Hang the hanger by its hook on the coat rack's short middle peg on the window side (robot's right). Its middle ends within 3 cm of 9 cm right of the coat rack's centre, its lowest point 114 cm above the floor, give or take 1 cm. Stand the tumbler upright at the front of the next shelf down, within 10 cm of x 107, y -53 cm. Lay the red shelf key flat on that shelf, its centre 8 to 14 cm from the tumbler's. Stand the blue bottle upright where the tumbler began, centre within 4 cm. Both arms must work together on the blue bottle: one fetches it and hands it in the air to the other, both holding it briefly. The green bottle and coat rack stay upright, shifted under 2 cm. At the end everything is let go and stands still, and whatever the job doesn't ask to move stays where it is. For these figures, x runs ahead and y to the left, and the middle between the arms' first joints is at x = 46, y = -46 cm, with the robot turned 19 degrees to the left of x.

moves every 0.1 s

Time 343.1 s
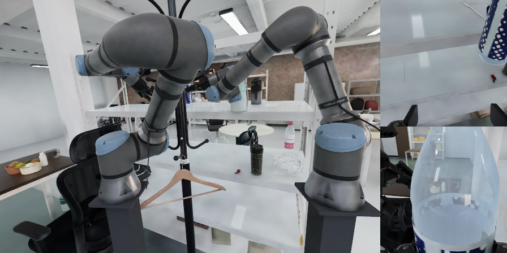C512 R487507513408529525526499597070 L452516501548567557577499436087

R487522500500496500490 L508499503502504497500
R487522500500496500490 L508499503502504497500
R487523500500496500490 L508499503503504497500
R487523500500496500490 L509499503503504497500
R487523500500496500490 L509499503503504497500
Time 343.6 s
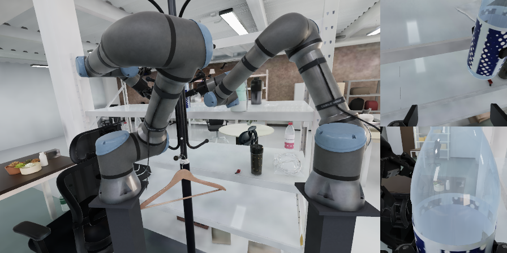C512 R483513513407529521522499598070 L455516502552564557574499433087

R487522500500496500490 L508499503502504498500
R487522500500496500490 L508499503502504498500
R487522500500496500490 L508498503502504497500
R487522500500496500490 L509498504503504497500
R487522500499496500490 L509497504503504497500
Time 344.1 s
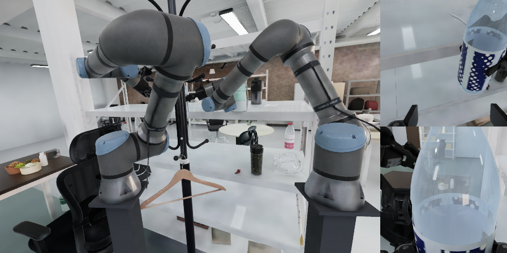C512 R480520513406529517518499598070 L457515503556561556571499430087

R487522500499496500490 L509498504503504497500
R487523500500496500490 L509498504503504497500
R487523500500496500490 L509498504502504497500
R488522500500496500490 L508498503502504497500
R487521499500495499490 L508497503502505497500
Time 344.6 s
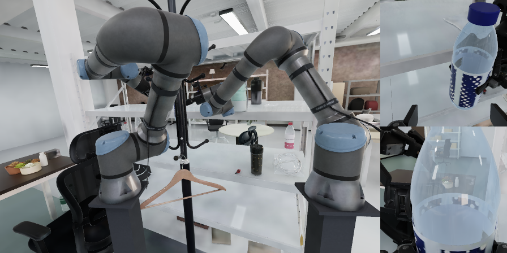C512 R477526514405529514514500599070 L460514504560558555569499427087

R486521498500495499490 L508497504503505497500
R485521497500495500490 L509496504503505497500
R484521497500495500490 L509496504503505497500
R484521496500494500490 L509496504503504497500
R484521496500494500490 L509497504503504497500
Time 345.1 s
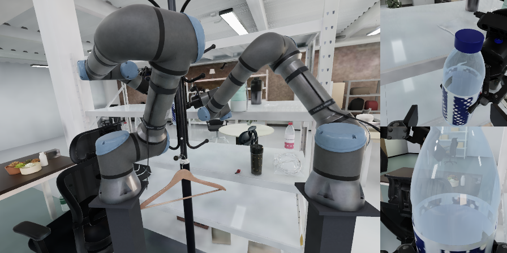C512 R473532513405530508509499600070 L463513505565554554565499424087

R485520496500494500490 L509497504503504497500
R487517496500495500490 L508497504502504497500
R487514495500495500490 L507498503502503497500
R487511493500495500490 L507498503502503498500
R487509492500495500490 L506498503502503498500
